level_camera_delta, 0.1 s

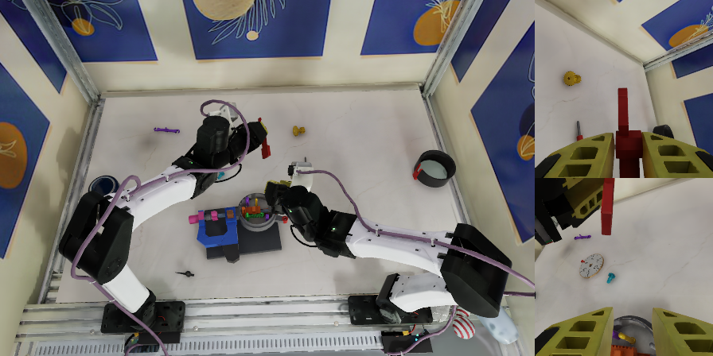R 14 796 452, -41 41 82, 88 43 22, 23. L -24 751 586, 62 32 72, 58 -80 -14, 16. Camera 977, -1 86 51, 100 1 0

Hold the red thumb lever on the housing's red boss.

R496470518509506511501 L500500500500500500484
